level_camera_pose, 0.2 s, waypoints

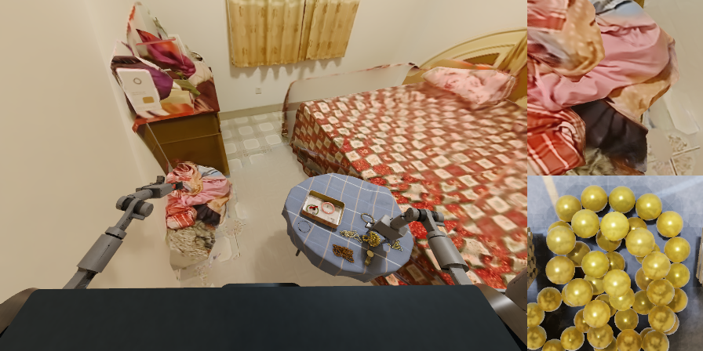R 577 892 350, 12 98 13, 70 1 -71, 66. L -448 717 548, -1 66 75, 100 -1 2, 81. Base. Camera 911, 1 76 64, 100 -1 0
R644723337512598513570501429066 L388679387499566575600499502081 B500500500

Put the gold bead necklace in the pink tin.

R645722338513598514571501430024
